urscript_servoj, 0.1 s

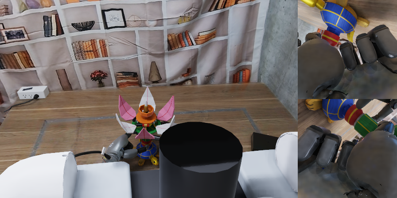R joints -66 -34 -31 -121 5 -24 -16, 494 -10 124, 28 89 -36, -88 39 28, 64, tips -40 -136 230, -36 -209 230, -7 -148 128, 12 -151 122, 32 -151 116. L joints 75 12 12 -103 40 -4 1, 493 28 78, 32 -80 -50, 93 37 1, 59, tips -49 135 234, -49 204 233, -12 147 136, 10 150 133, 29 151 125. Camera -204 71 813, 80 -8 -59, -10 -99 0
servoj([-1.1505, -0.5933, -0.5335, -2.1102, 0.0843, -0.4128, -0.2812]) # right
rq_move(86) # right
set_thumb([-0.040, -0.136, 0.230]) # right
set_index([-0.036, -0.209, 0.230]) # right
set_middle([-0.007, -0.148, 0.128]) # right
set_ring([0.012, -0.151, 0.122]) # right
set_little([0.032, -0.151, 0.116]) # right
servoj([1.3111, 0.2027, 0.2170, -1.7926, 0.6900, -0.0702, 0.0169]) # left
rq_move(100) # left
set_thumb([-0.049, 0.135, 0.234]) # left
set_index([-0.049, 0.204, 0.233]) # left
set_middle([-0.012, 0.147, 0.136]) # left
set_ring([0.010, 0.150, 0.133]) # left
set_little([0.029, 0.151, 0.125]) # left

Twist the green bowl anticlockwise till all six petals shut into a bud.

servoj([-1.1584, -0.5262, -0.5719, -2.1149, 0.0455, -0.4679, -0.3659]) # right
rq_move(79) # right
set_thumb([-0.040, -0.137, 0.230]) # right
set_index([-0.036, -0.208, 0.230]) # right
servoj([1.2952, 0.1941, 0.2303, -1.7694, 0.6989, -0.0729, 0.0287]) # left
rq_move(91) # left
set_thumb([-0.049, 0.136, 0.234]) # left
set_ring([0.010, 0.149, 0.133]) # left
